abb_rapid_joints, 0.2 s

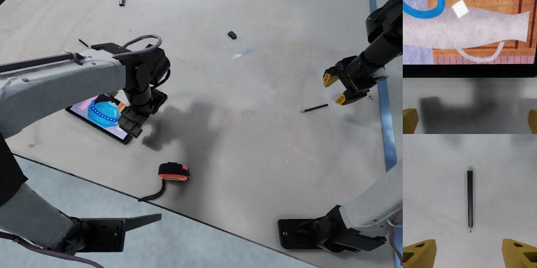R joints -14 120 103 -73 0 60, 391 -409 96, -1 1 -100, -96 -28 1, 54. L joints -28 111 80 -59 -9 -88, 326 168 54, 7 16 -99, 87 -50 -2, 94. Camera 69 2 561, 37 -1 -93, -1 -100 1
T_ROB_R: MoveAbsJ [-14.4,120.4,103.2,-73.4,0.3,59.6], vmax, fine, tool0;
T_ROB_R: g_MoveTo 53.9;
T_ROB_L: MoveAbsJ [-28.0,111.4,79.7,-59.1,-9.3,-88.0], vmax, fine, tool0;
T_ROB_L: g_MoveTo 94.0;

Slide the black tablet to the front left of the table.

T_ROB_R: MoveAbsJ [-14.3,120.6,103.1,-73.4,0.3,59.7], vmax, fine, tool0;
T_ROB_R: g_MoveTo 54.8;
T_ROB_L: MoveAbsJ [-27.7,112.6,77.6,-55.7,-9.3,-87.7], vmax, fine, tool0;
